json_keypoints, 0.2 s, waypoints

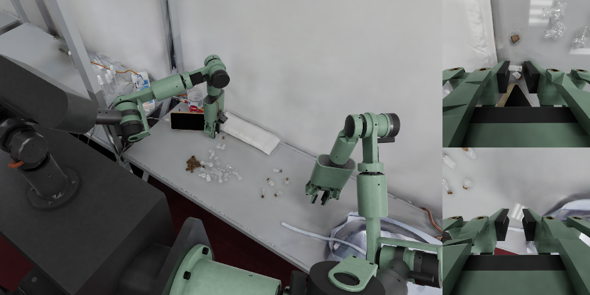R 465 -307 95, -1 0 -100, 41 -91 0, 21. L 573 163 14, 0 0 -100, -100 -1 0, 22. Camera -109 -328 953, 52 35 -78, 56 -83 0
{"right": {"points": [465.7, -306.6, 215.4, 456.7, -288.1, 95.4, 473.4, -325.7, 95.4]}, "left": {"points": [572.6, 162.9, 134.5, 551.7, 162.8, 14.5, 593.7, 163.2, 14.5]}}

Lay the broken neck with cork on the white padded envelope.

{"right": {"points": [465.1, -307.6, 214.5, 455.9, -288.5, 94.5, 473.1, -327.4, 94.5]}, "left": {"points": [571.9, 162.9, 134.3, 555.1, 162.9, 14.2, 589.0, 163.2, 14.3]}}
